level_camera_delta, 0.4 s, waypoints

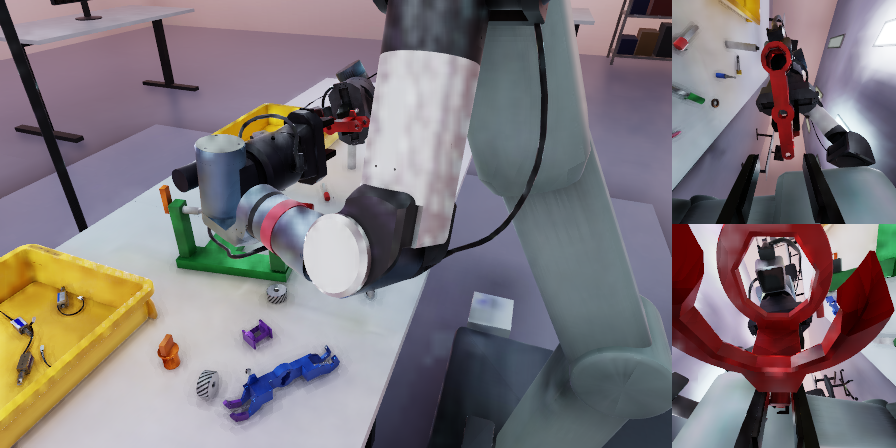R 16 295 807, -16 -4 -99, 24 97 -8, 20. L -15 298 745, 57 5 82, -6 -99 10, 43. Camera 538, 0 54 84, 100 1 0

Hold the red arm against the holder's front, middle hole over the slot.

R454505555494528471480 L514487477482507537501
